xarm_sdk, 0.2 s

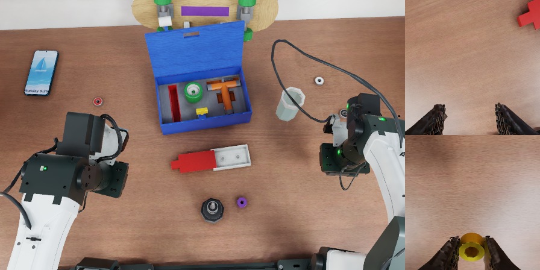R 240 -294 87, 1 1 -100, -9 -100 -1, 18. L 216 218 190, 25 -4 -97, -28 -96 -4, 42. Camera 23 20 891, 37 0 -93, -3 -100 -1
right.set_servo_cartesian([240.0, -294.0, 87.1, -179.5, -0.7, -5.0])
right.set_gripper_position(167)
left.set_servo_cartesian([215.9, 217.6, 190.2, -177.9, -14.6, -16.9])
left.set_gripper_position(388)

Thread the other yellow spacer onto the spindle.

right.set_servo_cartesian([231.4, -256.1, 106.1, -180.0, -2.2, 3.4])
right.set_gripper_position(0)
left.set_servo_cartesian([216.5, 237.5, 172.3, -179.6, -14.1, -15.1])
